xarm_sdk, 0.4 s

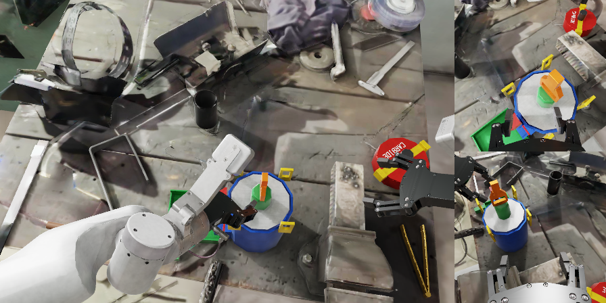R 466 -114 272, 25 78 -57, 95 -31 0, 71. L 428 115 216, 63 -36 -68, -50 -87 0, 57. Camera 169 87 879, 46 7 -89, 16 -99 0
right.set_servo_cartesian([466.0, -114.4, 272.4, -180.0, -55.1, 72.1])
right.set_gripper_position(850)
left.set_servo_cartesian([427.6, 115.3, 216.2, 179.7, -46.9, -29.5])
left.set_gripper_position(690)

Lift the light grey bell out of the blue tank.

right.set_servo_cartesian([466.1, -114.5, 272.4, -180.0, -55.1, 72.2])
left.set_servo_cartesian([421.2, 98.5, 218.0, 180.0, -47.3, -29.8])
left.set_gripper_position(696)
